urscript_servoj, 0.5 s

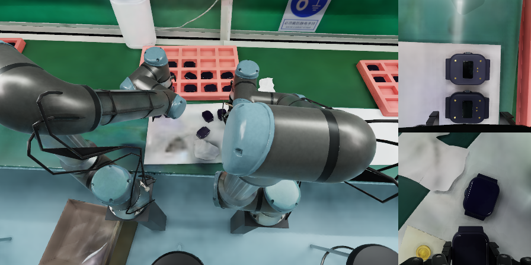R joints 87 -93 139 -133 -88 -42, 348 -140 44, -3 3 -100, -63 78 5, 46. L joints 56 -87 133 -137 -91 53, 402 147 47, 1 -4 -100, 100 7 1, 74. Camera -185 -14 930, 47 2 -88, 4 -100 0
servoj([1.5141, -1.6304, 2.4245, -2.3297, -1.5389, -0.7351]) # right
rq_move(120) # right
servoj([0.9839, -1.5266, 2.3281, -2.3981, -1.5928, 0.9205]) # left
rq_move(41) # left

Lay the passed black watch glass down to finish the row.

servoj([1.4170, -1.5218, 2.1370, -1.8211, -1.2297, -0.8780]) # right
rq_move(237) # right
servoj([1.1116, -1.6440, 2.4400, -2.6943, -1.8487, 0.8782]) # left
